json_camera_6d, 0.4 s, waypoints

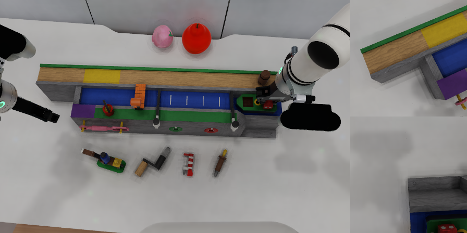R 225 -41 729, 1 19 98, -100 -4 1, 21. L -281 -7 651, 9 18 98, 91 38 -15, 41. Camera 771, 0 -38 -93
{"right": {"position": [0.225, -0.041, 0.729], "rotation": [-0.039, 0.981, -0.191, -0.999, -0.037, 0.013], "gripper": 0.021}, "left": {"position": [-0.281, -0.007, 0.651], "rotation": [0.399, -0.907, 0.133, 0.913, 0.379, -0.153], "gripper": 0.041}}

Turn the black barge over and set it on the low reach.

{"right": {"position": [0.225, -0.037, 0.735], "rotation": [-0.048, 0.979, -0.197, -0.999, -0.046, 0.014], "gripper": 0.008}, "left": {"position": [-0.281, -0.007, 0.651], "rotation": [0.399, -0.907, 0.133, 0.913, 0.379, -0.153], "gripper": 0.040}}
